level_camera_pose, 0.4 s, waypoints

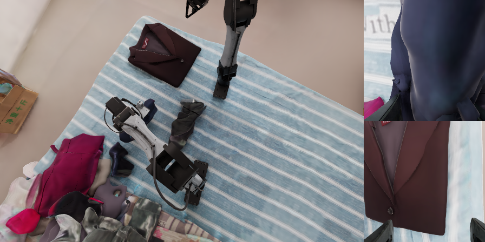R 45 706 700, -49 86 -18, 46 42 78, 69. L -233 791 144, -23 97 4, 83 22 -50, 49. Camera 1073, 0 98 21, 100 0 0
R511676425451586482546542578069 L442698286477597504583522450049

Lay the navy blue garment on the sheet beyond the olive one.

R511676425451586482546543578070 L441705286475597503584523451089
